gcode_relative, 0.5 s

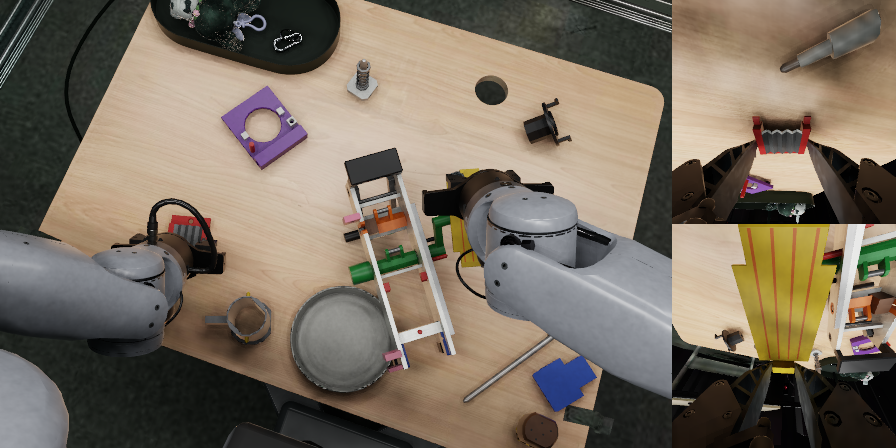R 427 -33 150, 55 25 -80, -40 92 1, 24. L 268 303 18, 49 12 -87, -24 97 0, 55. Camera 93 23 937, 27 9 -96, 33 -95 0

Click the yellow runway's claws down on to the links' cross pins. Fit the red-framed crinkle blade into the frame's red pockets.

T1 G91 G1 X-34.5 Y57.3 Z5.7 A0.4 B-1.6 C8.3 S0.0
T2 G91 G1 X0.0 Y0.0 Z0.0 A0.0 B0.0 C0.0 S14.5
